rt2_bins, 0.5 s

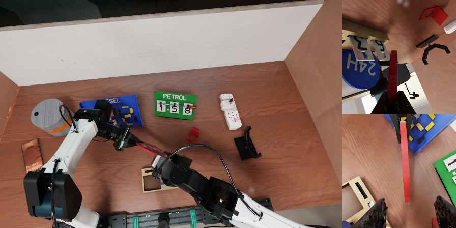R 196 -30 225, 64 51 -57, 76 -51 40, 45. L 287 67 170, -19 -76 -62, 77 -51 39, 7. Camera 49 -50 878, 45 -3 -89, -10 -99 -2

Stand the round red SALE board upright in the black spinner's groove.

0 139 138 118 128 128 130 133 128 128 127 128 128 127 255
